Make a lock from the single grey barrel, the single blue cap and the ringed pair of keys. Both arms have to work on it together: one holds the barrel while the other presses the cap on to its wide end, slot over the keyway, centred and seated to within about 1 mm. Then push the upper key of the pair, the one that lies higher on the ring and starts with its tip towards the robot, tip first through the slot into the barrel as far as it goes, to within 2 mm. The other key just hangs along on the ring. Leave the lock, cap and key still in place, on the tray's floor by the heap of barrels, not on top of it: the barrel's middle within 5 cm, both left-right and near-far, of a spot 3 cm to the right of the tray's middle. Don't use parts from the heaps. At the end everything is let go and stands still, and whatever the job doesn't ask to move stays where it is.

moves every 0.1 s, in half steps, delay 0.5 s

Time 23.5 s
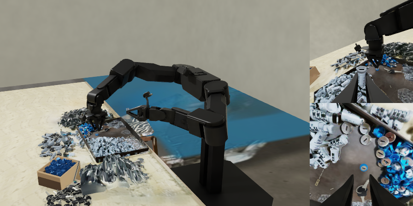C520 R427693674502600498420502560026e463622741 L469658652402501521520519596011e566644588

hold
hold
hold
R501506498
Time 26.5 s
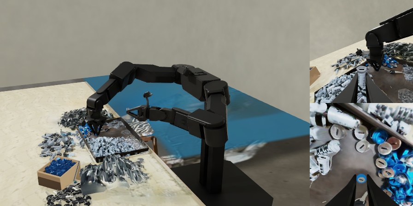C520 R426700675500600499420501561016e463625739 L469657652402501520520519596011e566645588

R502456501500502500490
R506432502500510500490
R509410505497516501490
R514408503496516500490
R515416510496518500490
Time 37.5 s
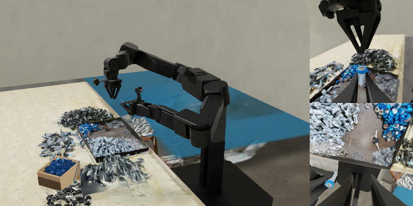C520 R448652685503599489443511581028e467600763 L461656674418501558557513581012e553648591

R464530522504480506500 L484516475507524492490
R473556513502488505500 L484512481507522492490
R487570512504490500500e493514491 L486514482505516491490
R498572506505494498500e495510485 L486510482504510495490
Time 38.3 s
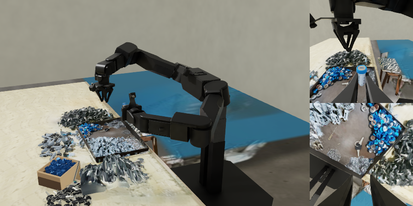C520 R435662692499600497413501550028e466602765 L463657667453498588588502547012e552648591

R507546492 L498512495
R510548491 L497514497
R513550494 L499514497
R510534495 L499514497
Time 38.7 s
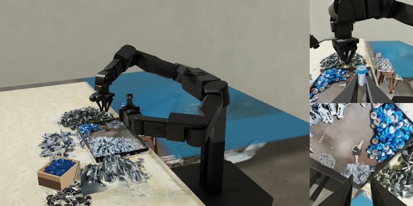C520 R436675692500600498413501549028e464606764 L463656666461497592592501539012e549648593

R503522497 L500512496
R501518496 L500510496
R503520499 L499506497
R503520499 L499504497
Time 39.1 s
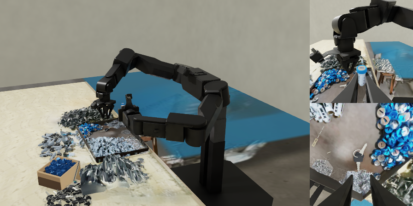C520 R437684691500600498413501549028e463611762 L462656666461496592592500539012e548648593

R501516498
R501516498
R501516498
R501510498
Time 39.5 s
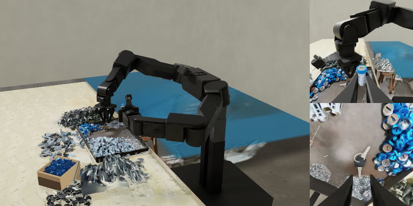C520 R437689690500600499413501549028e462613760 L462657666461497592592500539012e548648593

R501504498
hold
hold
hold
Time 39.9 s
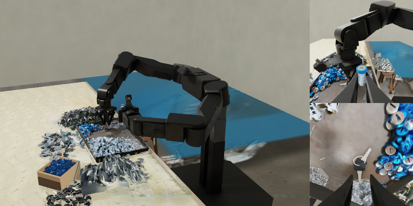C520 R437692690500600499413501549028e461615760 L462657665461497592592500539012e548648593

hold
hold
hold
R503504499499502502500
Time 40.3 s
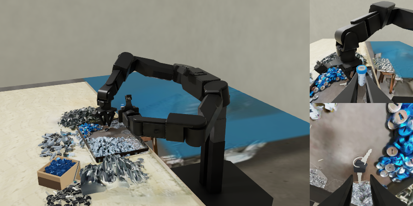C520 R438694690500600499413501549028e461616760 L462657665461497592592500539012e548648593

R504510500500504500500
R510510502
R508512501
R508518501
R506518500
R508518501
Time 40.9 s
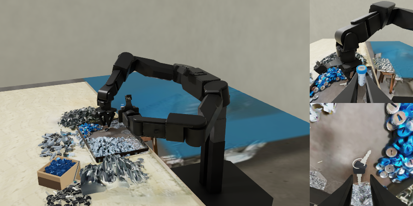C520 R437694690499600499414500550028e461616759 L462657665461497592592500539012e548648593

R504516500
R504516501
R506516502
R504510501
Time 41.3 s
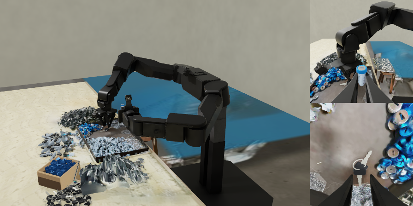C520 R438695690499600499414500551028e461616759 L462657665461497592592500539012e548648593

R504506500
R504504500
R504504500
R504504501
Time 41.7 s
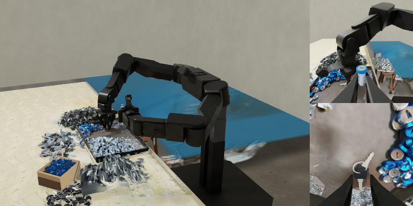C520 R438697690499600499414500550028e460618759 L462657665461497592592500539012e548648593

R504504501
hold
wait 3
R500500500500500500472
R498500499500502500472
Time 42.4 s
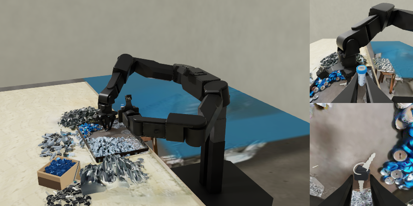C520 R438698690500600499414500550028e460618758 L462657665461497592592500539012e548648593

R500500500500500500479
R500500500500500500479
R500500500500500500479
hold
hold
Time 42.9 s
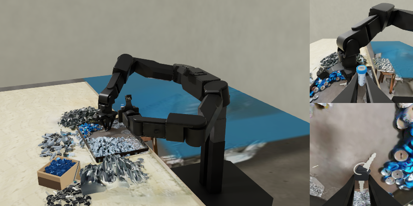C520 R439698690500600500414500550022e460618758 L462657665461497592592500539012e548648593

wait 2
R500478500
R500456500497500501490
R501432496482494502490
R504412495469488503490
R501408503463490503490
R504416506463488503490
R512420502463486501490e502504584
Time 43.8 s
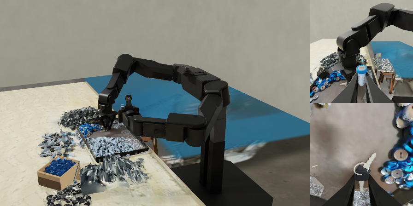C520 R439698690500600500414500550022e460618760 L462657665461497592592500539012e548648593

R510418502463486501490e503510582
R506418500461486502490
R507432505463486501490
R507430505463488501490
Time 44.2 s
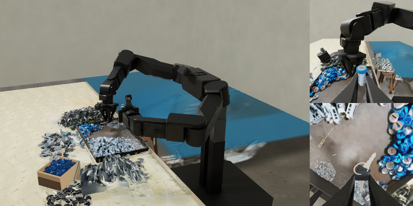C520 R440685689499598482409507542022e461614769 L462657665461497592592500539012e548648593

R504428506463488501490
R507428505463486501490
R507430503464488499490
R509436499464488499490e501534541
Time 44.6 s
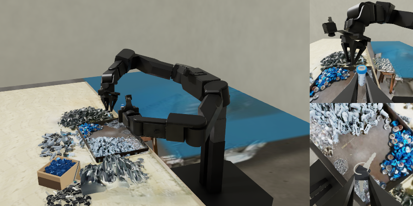C520 R442670688501591458405514528022e461614783 L462657665461497592592500539011e548648593

R510440495461488500490e499540536
R512450492461488500490
R512456492465488502490
R512458485464488503490
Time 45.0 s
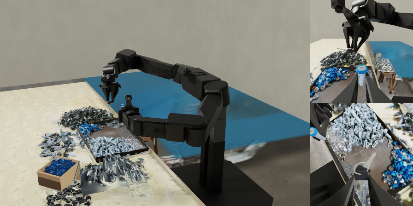C520 R444658687506578437402518513022e462617792 L462657665461497592592500539011e548648593

R511464483464488503490
R512472481465488502490 L496500511
R513474477465488502490 L491500522
R513474473465488502490 L493500534
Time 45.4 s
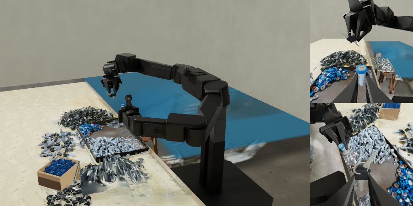C520 R448648685514559420402520497022e462623797 L462657665461497592592500539011e548648593

R517476466466486500490e487550473 L494500543
R520476465466486500490e484552468 L502500535500506500490
R515476467464486499490 L505500521
R505482482478494500490 L506500511
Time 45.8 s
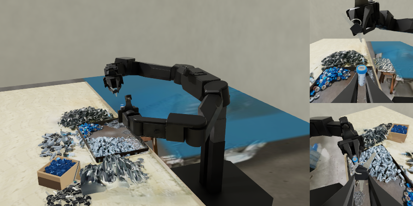C520 R453642680522538410403515482022e461630797 L461657665459497591591500541011e548648593

R500484483481496499490 L505500510
R506480483478494502490 L505500510
R507486477478492500490 L505500508
R503498486487496499490 L505500508
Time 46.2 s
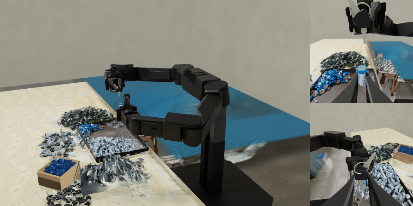C520 R458639674532515407405508469022e458638793 L459657669459497591591500541011e545648594

R491504496 L502500507
R491506501 L500500504
R491506501
R493506502496500500490
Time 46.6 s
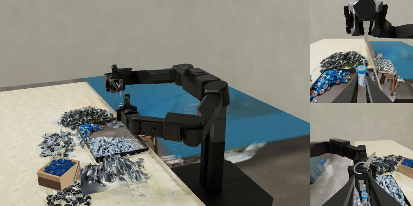C520 R461637671538502407407502462022e457644789 L459658669460497591591500540011e545648594

R493504502
R492500499
R492492499
R494490498
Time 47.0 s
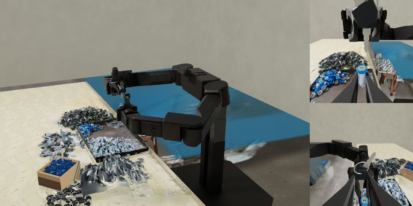C520 R461639669539499408408501461022e457647786 L460658670460497592592499540011e545648594

R494490498
R496490500
R496492500
R496494500
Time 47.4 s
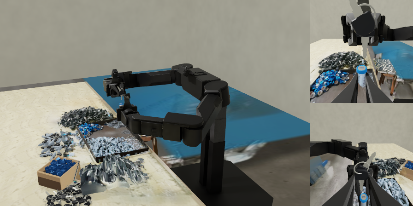C520 R461641669539498408408501460022e457648786 L460658670460497592592499540011e545648594

R497496501
hold
hold
hold
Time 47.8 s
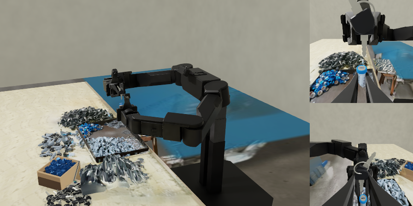C520 R461641669539497408408500461022e457648786 L460658670460497592592499540011e545648594

R500506500
R500512500
R498514499
R498518499503502499490
R496520499
R498520499
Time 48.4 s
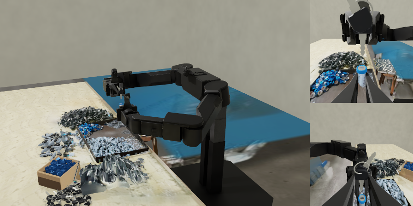C520 R460640669539497408408500461022e457648786 L460658670460497592592499540011e545648594

R499516502
R500512500
R500508500
R499508502
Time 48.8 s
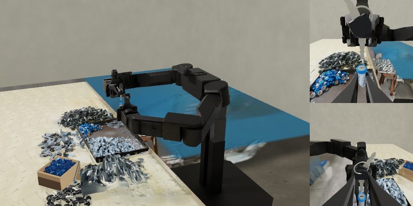C520 R460642669539497408408499461022e457649786 L460658670460497592592499540011e545648594

R500506500
R500506500
R500506500
R499504502
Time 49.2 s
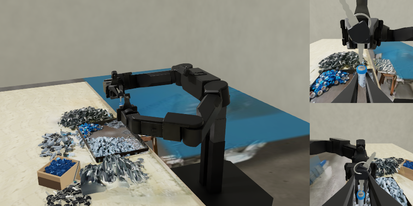C520 R460643669538498408408500462022e457650786 L460658670460497592592499540011e545648594

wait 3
R500506500
R502512501
R502514501
R502514501
R500514500
R500514500
R500516500
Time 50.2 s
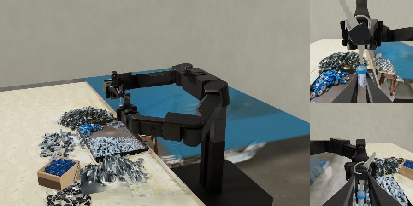C520 R460644669538497408408500462022e457650786 L460658670460497592592499540011e545648594

R500518500
R500516500
R500518500
R500518500
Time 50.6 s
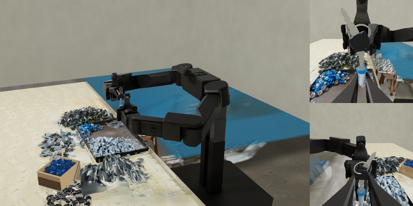C520 R460646669538497408408500462022e457652786 L460658670460497592592499540011e545648594

R500516500
R498516499
R498520499
R497522501
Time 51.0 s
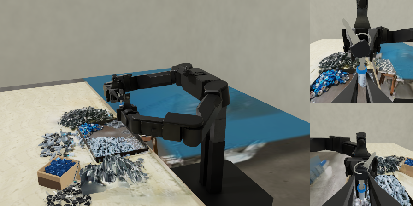C520 R460649669538497408408500462022e457653786 L460658670460497592592499540011e545648594

R498522499
R498522499
R498522499
R498520499
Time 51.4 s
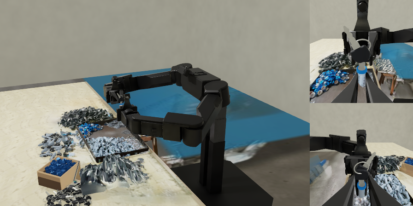C520 R460651669538497408408500462022e457654786 L460658670460497592592499540011e545648594

R498518499 L500494500
R498518499 L500494500
R498516499
R498518499
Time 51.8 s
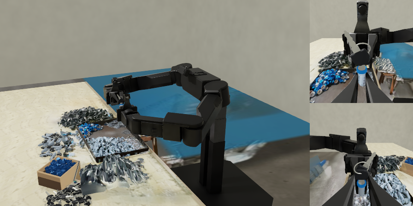C520 R460652669538496408408499462022e457655786 L460658670461498592592499539011e545648594

R498518499 L500496500
R498516499 L500496500
R498512499 L500494500
R498512499 L500492500
R498512499 L500494500
R498506499503500499515 L500494500
R498498499503500499515 L500494500
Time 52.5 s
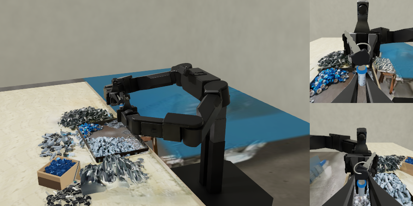C520 R460653669538496408408499462022e457656786 L460659670461498592592499539011e545649594

R498498499502500501514 L500494500
R498488499 L502508501
R491486518 L502510501
R484486535 L501510503
R477484560498510499500 L501508503
R471482577498516499500 L502508501
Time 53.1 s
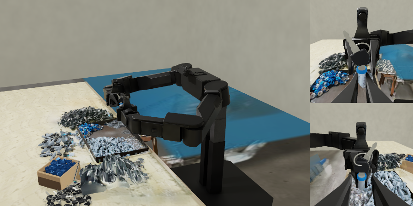C520 R460655669538498408408500462034e457656787 L460657670460496592592500540011e545649594

R490482571498510499500 L502504501
R497474563496510500500 L497508501493500495490
R499472568496514500500e529504574 L495510502486500492490
R497476569496514500500e531506574 L492504499488500493490
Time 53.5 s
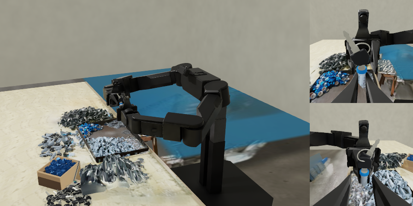C520 R459655672538499408408500462035e458656789 L460657670460496592592500540011e545649594

R496476571494514500500 L489506500483498493490
R497474569496514500500 L485516501478498489490
R499472570495512502500 L486512503480500490490
R496474571495514502500 L483510504480500490490
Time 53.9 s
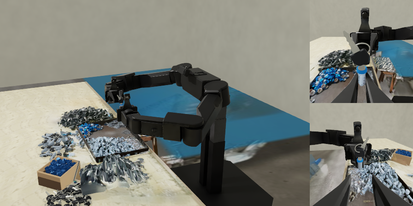C520 R455655685529500404404501471035e462655802 L460659670461502592592499539011e545648594

R496476571497514501500 L482516502476498489490
R499478564497512501500 L484512498480498490490
R495476556496512500500 L481512499478498489490
R500478549496510500500 L477520500471498487490
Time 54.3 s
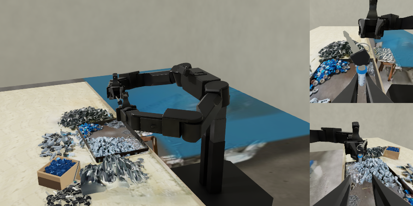C520 R452654698518500402402501482035e468655816 L459662670461517591592499540011e544643595

R502480533497506501500 L476520501469498486490
R502480516e512502513 L478518502469498486490e467472524
R506478500e502508501 L478520500468498483490
R507480498494498500500 L476518501470498484490
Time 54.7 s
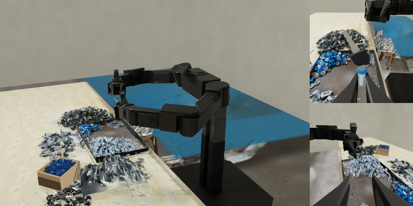C520 R450653711508500400400501492035e476653828 L457665671463534586592499540011e541637597

R508480495494498500500 L474518501467498485490
R508480495 L476518501467498485490
R508484497 L477520500467498485490
R503488497 L476520501469498486490e460480538
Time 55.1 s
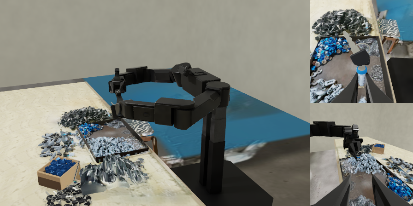C520 R449653717503500400400500497035e480652833 L455670671468558575591498540011e535631601

R501494498 L476518501469498486490e459484540
R501496498 L477518504469498486490
L476518501466496487490
L476516501469496486490
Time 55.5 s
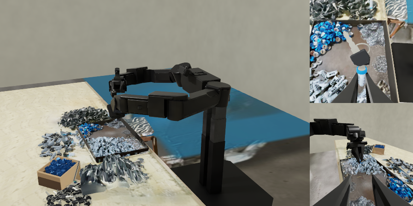C520 R450652716504499400400501496035e480653833 L452675671476578558591498541011e528624607

L476518501469498486490
L475520499467498485490
L476520501467496485490
L474518501466496487490
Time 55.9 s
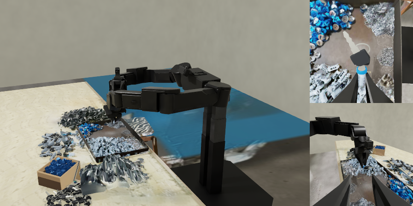C520 R450651716504498400400501496035e480653833 L449680670485592537591498542011e520621615

L476528501468496488490
L478536502472496489490e460500577
L485530501484498492490e472498556
L490526494491498496490
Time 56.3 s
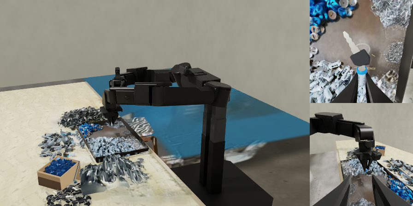C520 R450651716504498400400501496035e480653833 L446684670496599514591498542011e512617627

L489520496
L493526495
L496524494498498499490
L499526497
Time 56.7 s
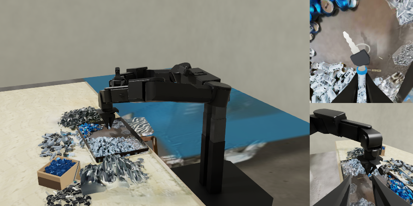C520 R450651716504498400400501496035e480653833 L443690671505600493590499543011e505617639

L499530497
L500532500
L500530500
L499530502
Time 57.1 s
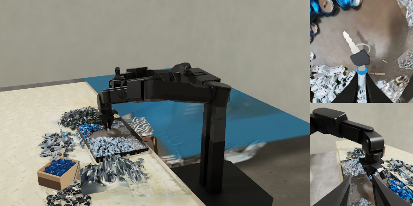C520 R450651716504498400400501496035e480653833 L442692670504599491590500543011e503617642

L499526502
L499520502
L499514502
L497512501
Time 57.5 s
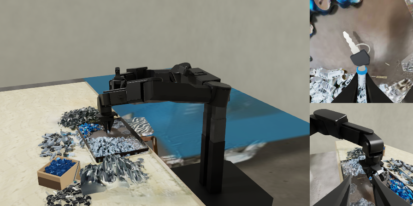C520 R450651716504498400400501496035e480653833 L442695670504599491590500544011e503618642

L497512501
L497512501
L499512502
L500508500
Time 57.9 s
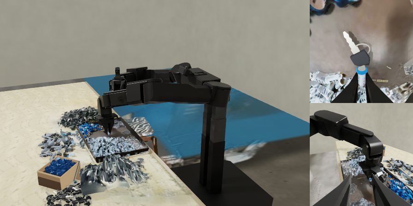C520 R450651716504498400400501496035e480653833 L442697670505599491590500544011e502620642

hold
hold
hold
L500500500498500499518
L502500501498500499518
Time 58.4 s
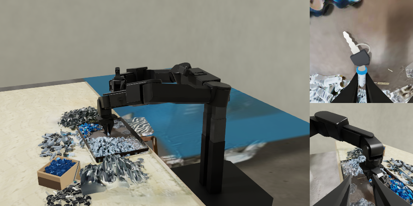C520 R450651716504498400400501496035e480653833 L442698670505599490590500544011e502621642

L501502503500500500516
hold
hold
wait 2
L501480498
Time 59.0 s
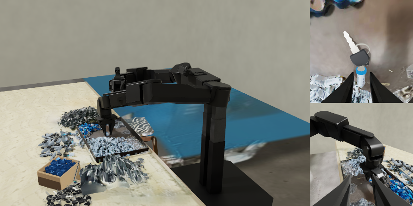C520 R450651716504498400400501496035e480653833 L441698670505599490590500544027e502621643

L501462498
L504430491509500504500
L503404482517500511500
L505386465522498515500
L509388461525496514500
L508410473521498512500
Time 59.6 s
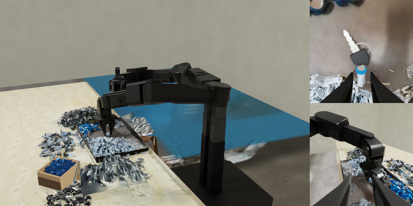C520 R450651716504498400400501496035e480653833 L442698670506599489590499544028e502620642

L506426483517500511500
L505452498510502506500
L502470501505500504500e511478500
L500478504e507482505
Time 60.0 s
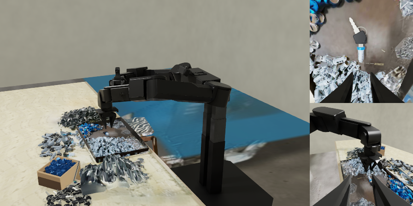C520 R450651716504498400400501496035e480653833 L443684666502600498590499544028e507614636

L501480498
L499484502
L499486502
L499486502
